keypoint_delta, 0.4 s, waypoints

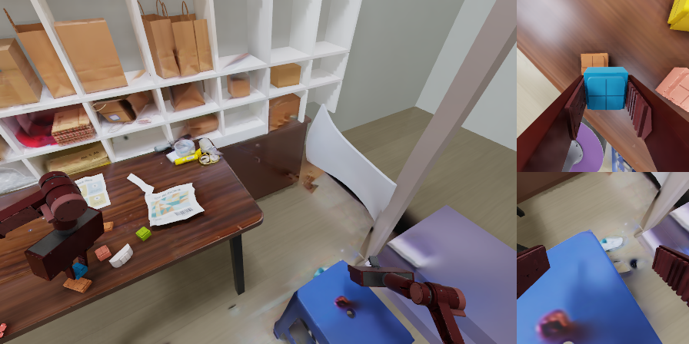R 389 846 431, -3 79 61, 100 4 -1, 92. L -483 643 323, -24 96 -13, 24 19 95, 31. Base. Camera 692, 1 66 75, 100 -1 0

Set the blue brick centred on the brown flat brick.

R500500500500499501500499501 L508500498495499493498500504 B500500501
